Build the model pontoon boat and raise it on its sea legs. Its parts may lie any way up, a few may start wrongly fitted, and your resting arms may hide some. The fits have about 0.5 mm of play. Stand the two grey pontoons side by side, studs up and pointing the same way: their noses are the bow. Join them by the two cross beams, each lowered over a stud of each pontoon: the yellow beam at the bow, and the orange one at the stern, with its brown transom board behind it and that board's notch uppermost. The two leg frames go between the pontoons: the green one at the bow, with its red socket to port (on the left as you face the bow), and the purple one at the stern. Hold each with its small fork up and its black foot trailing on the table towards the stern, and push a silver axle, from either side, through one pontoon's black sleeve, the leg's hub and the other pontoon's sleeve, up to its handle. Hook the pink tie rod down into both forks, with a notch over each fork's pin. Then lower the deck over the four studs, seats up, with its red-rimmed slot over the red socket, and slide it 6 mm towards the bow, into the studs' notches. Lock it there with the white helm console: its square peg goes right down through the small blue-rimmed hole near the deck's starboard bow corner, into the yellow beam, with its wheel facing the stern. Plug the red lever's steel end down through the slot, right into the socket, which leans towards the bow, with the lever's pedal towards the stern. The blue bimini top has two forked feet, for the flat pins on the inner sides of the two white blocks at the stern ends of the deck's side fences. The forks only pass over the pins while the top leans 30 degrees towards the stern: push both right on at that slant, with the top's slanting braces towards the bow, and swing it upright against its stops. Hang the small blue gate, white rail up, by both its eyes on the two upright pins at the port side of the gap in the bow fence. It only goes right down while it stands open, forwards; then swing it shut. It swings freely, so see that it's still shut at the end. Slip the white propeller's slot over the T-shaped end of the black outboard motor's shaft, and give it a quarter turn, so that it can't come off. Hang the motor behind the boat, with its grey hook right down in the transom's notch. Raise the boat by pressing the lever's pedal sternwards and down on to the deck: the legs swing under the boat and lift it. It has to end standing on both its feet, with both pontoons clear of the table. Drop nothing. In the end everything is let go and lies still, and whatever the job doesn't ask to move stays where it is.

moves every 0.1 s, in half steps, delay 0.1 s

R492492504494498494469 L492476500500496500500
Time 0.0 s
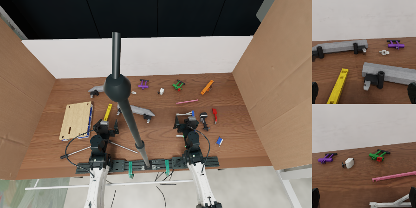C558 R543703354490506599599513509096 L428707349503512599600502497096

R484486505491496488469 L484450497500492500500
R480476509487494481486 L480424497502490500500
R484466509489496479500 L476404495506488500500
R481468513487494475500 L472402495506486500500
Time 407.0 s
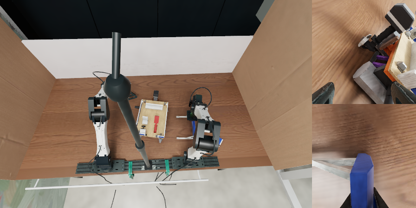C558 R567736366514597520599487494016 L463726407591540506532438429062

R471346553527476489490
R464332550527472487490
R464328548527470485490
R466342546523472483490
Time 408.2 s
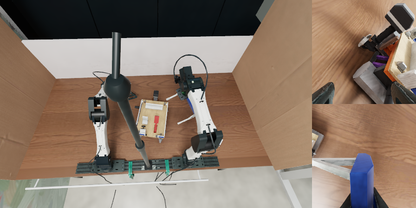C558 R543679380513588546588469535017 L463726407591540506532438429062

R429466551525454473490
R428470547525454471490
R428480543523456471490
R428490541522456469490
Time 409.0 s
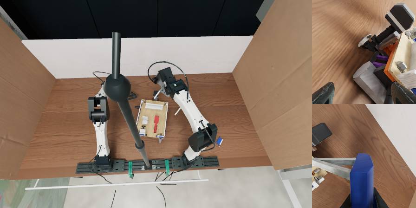C558 R517676393504572569556441558017 L463726407591540506532438429062

R451488530517474479490
R449500528515472475490
R442500533521470475490
R449498528517474479490
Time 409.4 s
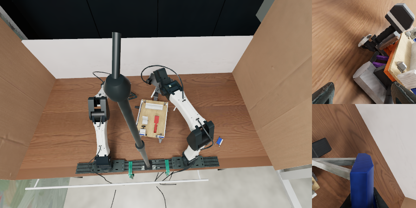C558 R507676398498564577542431559017 L463726407591540506532438429062

R447510525515472475490
R440512533521472475490
R445510527519474477490
R447512523517474477490
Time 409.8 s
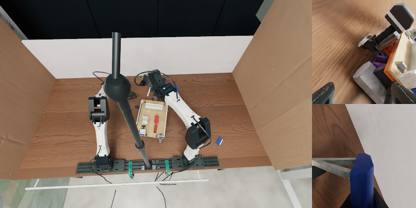C558 R499678402492559581530424558017 L463726407591540506532438429062

R451498526519476479490
R449492524519478481490
R457494518515482483490
R468502508511486485490
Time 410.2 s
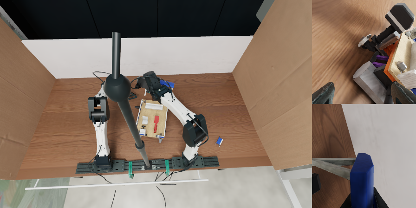C558 R491680406487553584517418554017 L463726407591540506532438429062

R476506503511490488490
R480508499508492490490
R482506499508494492490
R484500499508496492490
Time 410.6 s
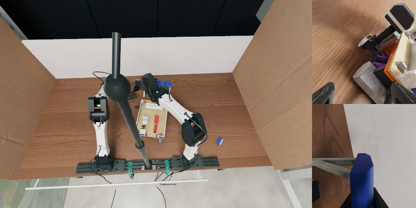C558 R488684406485551585511416553017 L463726407591540506532438429062

R484498499508496494490
R486500499508496494490
R488496501508496494490
R492492504508498496490
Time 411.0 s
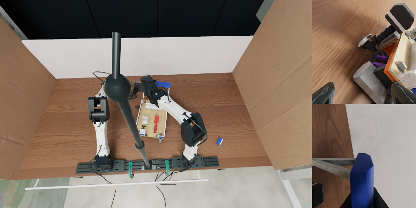C558 R486686405484550585508415552017 L463726407591540506532438429062

R492484504508498496490
R494484504506500498490
R494484504506500498490
R494484504506500498490
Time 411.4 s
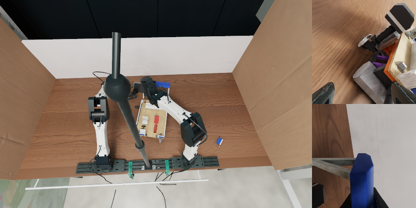C558 R486687405483550585507415552017 L463726407591540506532438429062

R494484504506500498490
R494484504506500498490
R494484504506500498490
R494484504506500498490
R496486504
R498486504
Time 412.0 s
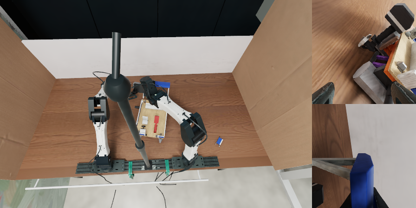C558 R485686405484549586506414551017 L463726407591540506532438429062

R498488506
R498488504
R498488504
R498488504
R498488504
R498488504
R498490504
R498490504
R498490504
R498490504
R498490504
R498490504
R498490504
R498492502
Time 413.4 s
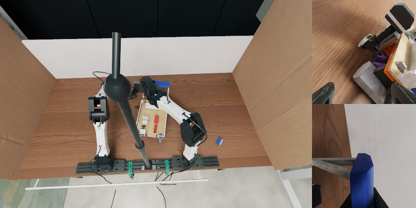C558 R485686405484548586506413550017 L463726407591540506532438429062

R500494502
R500494502
R500496502
R500496502
hold
R496510496496500504490
R494520494494498508490
R492526490492498510490
R492528490490498508490
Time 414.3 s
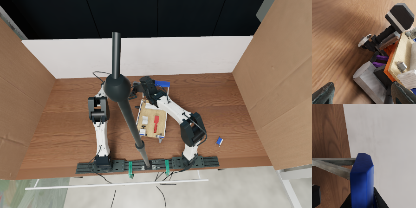C558 R485685405483548586507413549017 L463726407591540506532438429062

R497536488488498505490
R497540486488498505490
R499546486486498503490
R501550484486498503490
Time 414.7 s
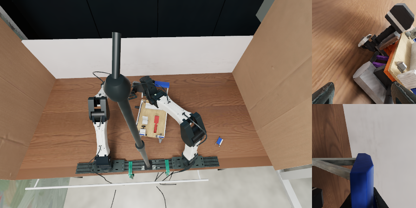C558 R484686405482549585510414551017 L463726407591540506532438429062

R505542488488500499490
R508536490492502496490
R508528492494502496490
R508528490494502498490
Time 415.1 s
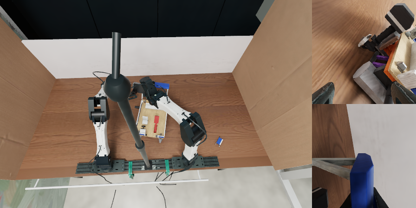C558 R484688404482550585510415552017 L463726407591540506532438429062

R506528490492500498490
R506528490492500498490
R506526492494500498490
R504526492494500498490
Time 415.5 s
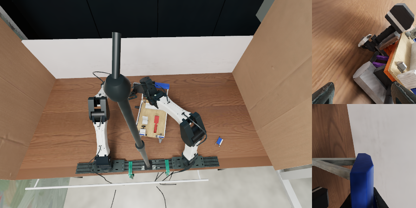C558 R484688404482550585509415552017 L463726407591540506532438429062

R506526492494500498490
R506526492494500498490
R506526492494500498490
R506526492494500498490
R506526492494500498490
R504518492
R502510496
hold
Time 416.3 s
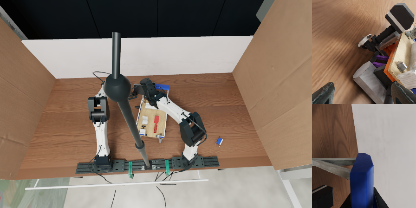C558 R485691404483552584508416554017 L463726407591540506532438429062

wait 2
R500502490502502500490
R499500484506502500490
R499496480510502500490
R501484480512504501490
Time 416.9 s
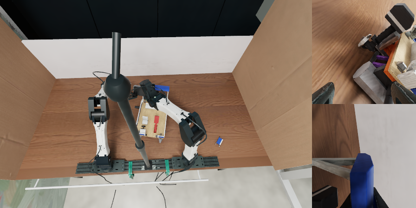C558 R485693403484551584507416553017 L463726407591540506532438429062

R501492486506502500490
R500498490
R502500494
R502500494
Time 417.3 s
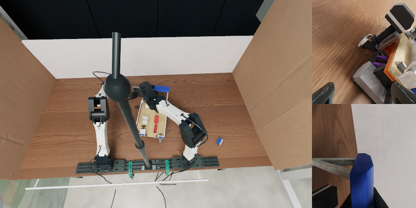C558 R484693402485549586508414550017 L463726407591540506532438429062

R502500494
R502500496
R502500496
R502500496
R502500496
R502500496
R502502496
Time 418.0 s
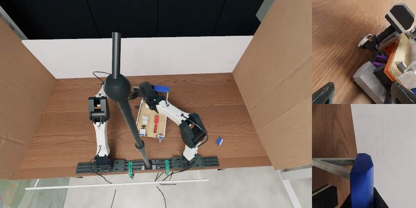C558 R484693401485548586508414550016 L463726407591540506532438429062

R502502496
hold
hold
hold
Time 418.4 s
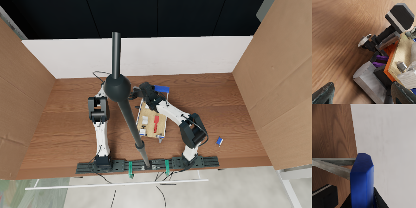C558 R485693401485548586508414550016 L463726407591540506532438429062

R496500492496498504490
R493498488494498508490
R491498488494496510490
R492492490502498506490
R496486492508500500490
R494484492510500500490
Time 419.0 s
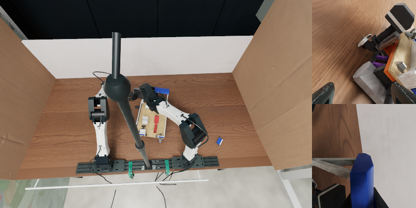C558 R485696400484550585509415552017 L463726407591540506532438429062

R494488490510500500490
R494492490508500500490
R496492492
R496492494
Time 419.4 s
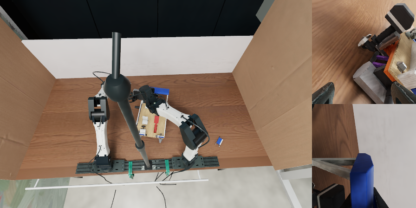C558 R484695399484547587508413548017 L463726407591540506532438429062

R496492496
R496492496
R496492496
R496492496
R496492496
R496492498
R498492498
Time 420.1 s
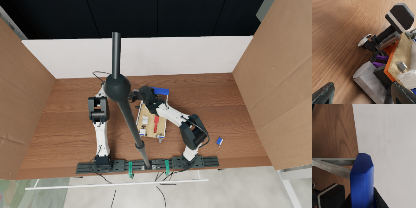C558 R484695398485547587507413548017 L463726407591540506532438429062

R498492498
R498492498
R498492498
R498492498
R498492498
R498492500
R498494500
R498492500
R498494500
R498492500
R498492500
R498492500
R498492500
R498492500
R498492500
R498494500
R499498488510498496490
R497504476520498491490
R495506470529498489490
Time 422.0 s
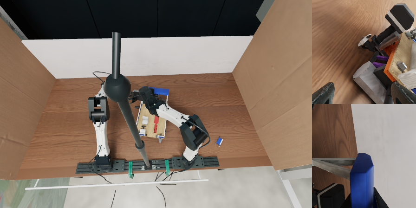C558 R484695397485543589507411545017 L463726407591540506532438429062

R497506470529500489490
R499510470529500489490
R499510470529502489490
R497522472527502485490
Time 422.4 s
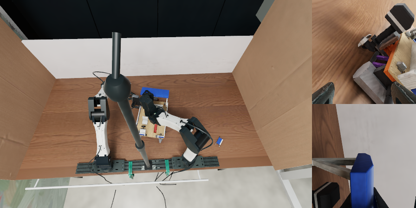C558 R483694392485525596506404527017 L463726407591540506532438429062

R495534474525502483490
R493536474525502483490
R495536476525502483490
R497534488513502485490
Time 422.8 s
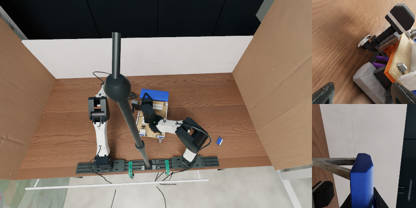C558 R483694386485507599504400508017 L463726407591540506532438429062

R496534490511502485490
R497534488513502487490
R497536486515502485490
R496536492507504484490
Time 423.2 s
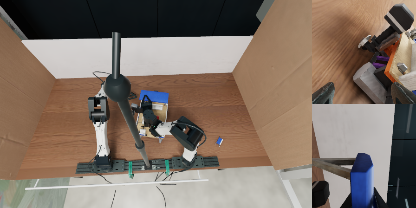C558 R482694383485496599502400496017 L463726407591540506532438429062

R498528498501504488490
R500520502498504494490
R500520502498504494490
R500520502498504492490
R500520502498504492490
R500520502498504492490
R500520502498504492490
R500520502498504492490
R500520502498504492490
R500520502498504492490
R502514506496502496490
R505510512496500502490
R503508512496500502529
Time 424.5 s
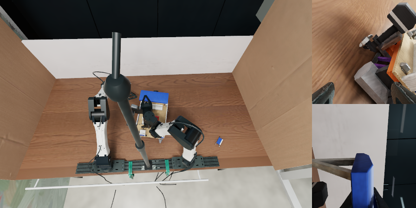C558 R482693383485493599503400493017 L463726407591540506532438429062

R504508510498502500529
R506506510498502498521
R506504510
R506504510500504494500
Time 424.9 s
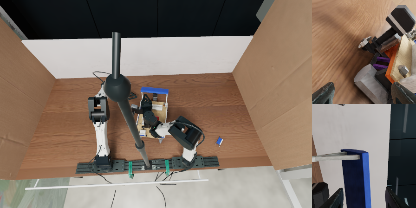C558 R482694383484495599505400495045 L463726407591540506532438429062

R506500510502504496500
R508500510502504494500
R506500510502504494500
R506500510502504494500
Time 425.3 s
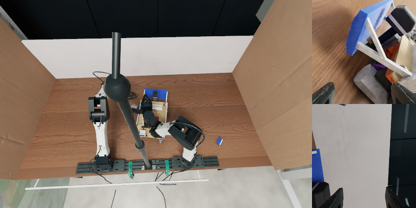C558 R482695383484495599505400496045 L463726407591540506532438429062

R506500510502504494500
R506500510502504494500
R506500510502504494500
R504502508500502494500
R504504508500502494500
R504504508
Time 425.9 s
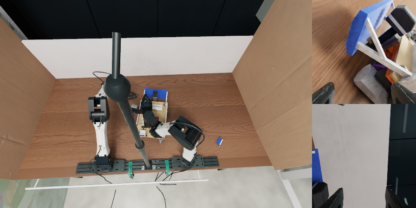C558 R482694383484494599505400495045 L463726407591540506532438429062

R502504508
R504504508
R502504508
R502504508
R504504508
R504504508
R502504508
R502504508
R502504508
R502504508
R502504508
R502504506
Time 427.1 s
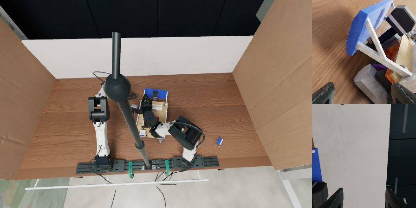C558 R482694383485494599504400495045 L463726407591540506532438429062

R500506504
R500506502
R500506502
R500506502
R506478502486502503500 L504502500492498500500
R512448501474502507500 L508502500484498497500
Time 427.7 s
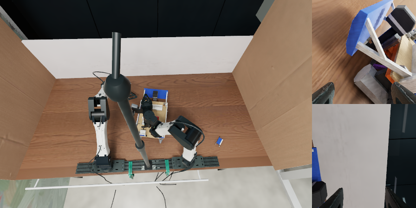C558 R482695384485497599501400497045 L463726407591540506532438429062

R518420495481502521500 L510502500482498497500
R542416494494508538511 L512506505484498497500
R564470493488512533511 L514514503480496495500
R580516492479514525505 L514520501478496495500
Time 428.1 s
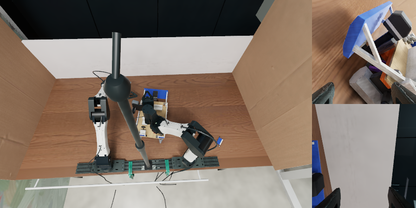C558 R486688384488509599503401510053 L464724407592540505533433433062

R561518489483510521500 L512518501480496495500
R563514487487512523500 L512516501476496495500
R571518485485514525500 L512514503470494495500
R585520484483516525500 L514514503466492496500
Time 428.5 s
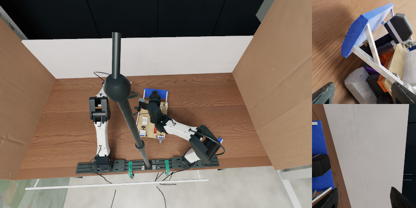C558 R497690384495518598512402519056 L465724407592539504533427441062

R589510484484520531500 L516512503460490496500
R587506482484520535500 L518512503456490496500
R571506483488518533500 L514512505462492494500
R567514477488518531500 L510512504466490496500
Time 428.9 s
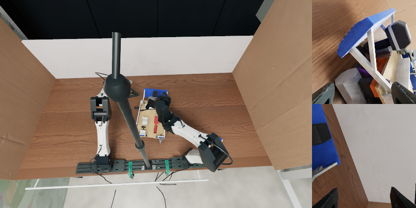C558 R512691383504527596525407525056 L467724407592538501535417456062

R569528471485520527500 L508508504466490498500
R571534471485520525500 L506506502466490498500
R572534469487522527500 L510506504466490498500
R574538466485524527500 L514512505462490496500
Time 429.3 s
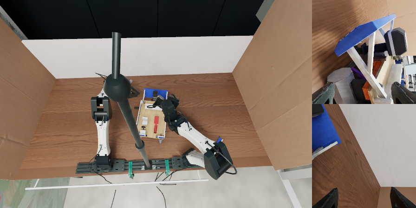C558 R524693380512535593538412529056 L468723407593538500536411471062

R566536465485522525500 L514514503462490496500
R564536465487524525500 L516516503460490496500
R566540461485526525500 L516514503456490496500
R558540463487524523500 L516512503462490496500
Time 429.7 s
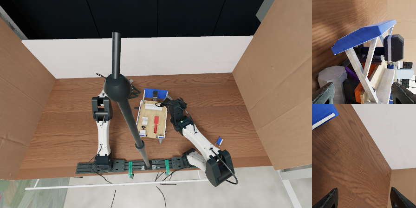C558 R536697375520545587550419530056 L470722408593537499536408489062

R558540461487526523500 L516514503460490494500
R560544457485528523500 L516512501456490494500
R552540460487524521500 L514514503462490494500
R550540460487526521500 L520516503460490496500
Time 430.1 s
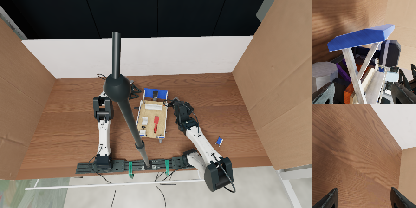C558 R547701370529554579562427528056 L471722408594535497535407508062

R554544455485528523500 L526516503456490496500
R544538460487524519500 L524516503464492496500
R544536458487526521500 L526520503474494497500
R550542452483530521500 L530522503482496497500
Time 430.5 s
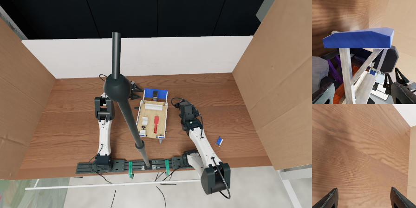C558 R557706364535564569573435523056 L475721409594533496533409525062

R538532464489524517500 L522524497484496497500
R534526464491526520500 L527524489484498497500
R540530456487530521500 L527518489488498499500
R553530448483538523500 L532508492492500500500
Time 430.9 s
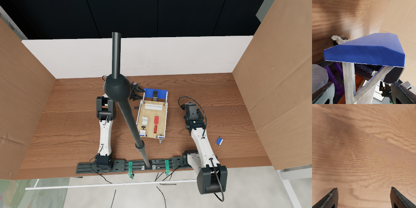C558 R565711358540571558580442517056 L478726409595532496532410529062

R550524452485538523500 L535500490492500500500
R546520458487538525500 L524492493
R544520460487538525500 L512488493
R542518460487538525500 L502482496
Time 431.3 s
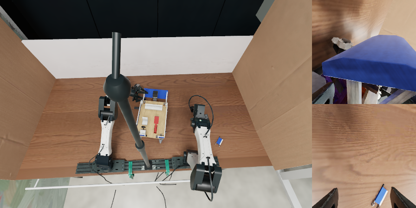C558 R575715349543581540588452504056 L483729408595532494532411532062

R542518462485538525500 L500482498
R540518462487536527500 L500482498
R540518464489536527500 L500482498
R540518462489536529500 L500482498
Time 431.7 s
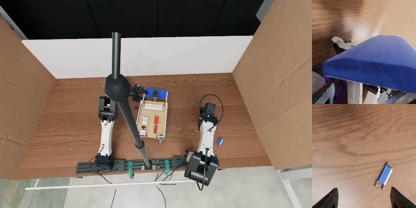C558 R585719342539590521592463488056 L483729408595532494532411534062

R540520464489536529500 L500482498
R540520464490534532500 L500482498
R538520464492534532500 L500482498
R538520462494532532500 L500484498
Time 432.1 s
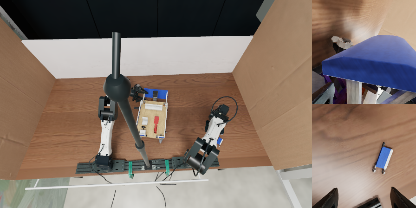C558 R595723334526597503591477466056 L483728408595532494532411533062

R538522462496532532500 L500488498
R536524462498530532500 L500490498
R532524465501528530500 L500490498
R519518477503518524500 L500490498
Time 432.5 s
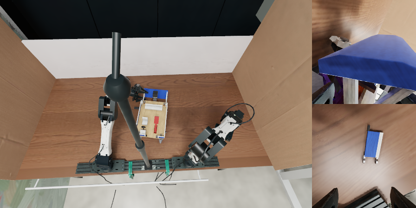C558 R603726327512599496585488450056 L483728408595532494532411533062

R509522486503510516500 L500490500
R502526494503506512500 L500492500
R498528494501504512500
R496528494502504510500
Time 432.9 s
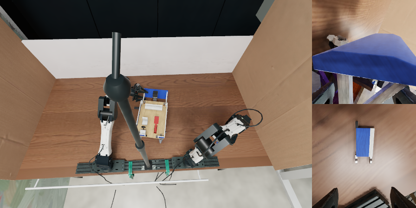C558 R607730324504600496581495442056 L483727408595531495531411532062

R494526494502502510500
R490526494500502508500
R488528491500502510500
R485528489500502510500
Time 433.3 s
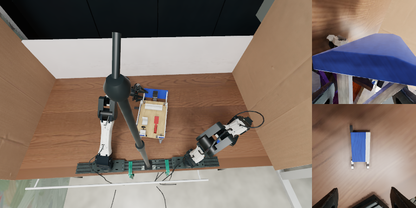C558 R609732324503600497580496440056 L483727408595531495531411532062

R485530487497502512500
R480526491498502510500
R480520493498500510500
R480514493500500508500
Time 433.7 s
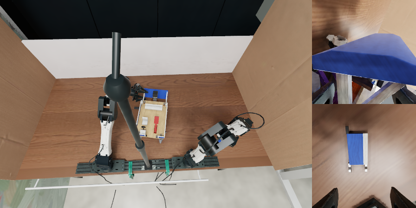C558 R609734323502600497579497439056 L483726408595531495531411532062

R480514493500500508500
R480514493500500508500
R480514495500500508500
R480514495500500508500
R480514495498500508500
R480514495498498508500
R480514493498498508500
R480512493498498508500
R480512495498500508500
R480512495498500508500
R480512495498500508500
R480512495498498508500
R480512495498498508500
R482512495500498508500
R482512495500498506500
R482510495500500506500
R484510495500500506500
R486508495
